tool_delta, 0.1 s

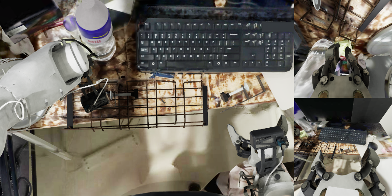R 258 1084 175, -17 28 95, 98 -1 17, 120. L -189 1218 335, 0 98 21, -90 9 -42, 14. Camera 1287, 0 98 20, 100 0 0

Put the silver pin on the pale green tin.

L529477492502504483501
